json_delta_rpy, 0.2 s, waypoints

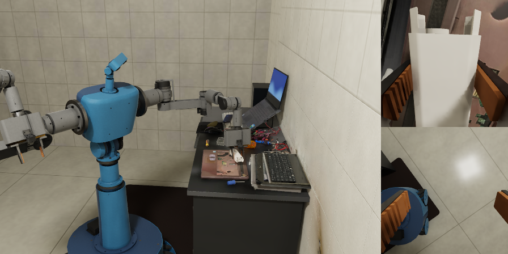R 263 -491 321, 38 -1 -93, -2 -100 0, 68. L 533 448 74, 11 -6 -99, -59 -80 -2, 43. Base. Head 36 52. Camera 1409 -947 834, -62 71 -34, 76 66 0

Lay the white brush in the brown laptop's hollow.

{"left": {"position": {"x": -21.9, "y": -69.6, "z": -9.7}, "rotation": {"roll": -0.5, "pitch": 0.6, "yaw": -13.7}, "grip": 0.47}, "head": {"pan": -0.1, "tilt": 0.0}}
